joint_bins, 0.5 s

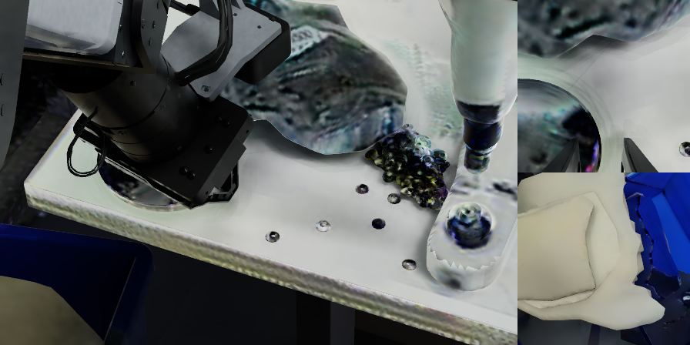R joints -12 77 99 -85 -6 -11, 274 -269 319, 47 0 -88, 1 -100 0, 98. L joints 31 112 67 -21 13 24, 388 424 24, 45 2 -89, 8 -100 1, 26. Camera -97 -106 751, 50 49 -71, 68 -73 -3

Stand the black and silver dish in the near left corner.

128 128 128 128 128 128 255 128 129 127 130 128 128 67
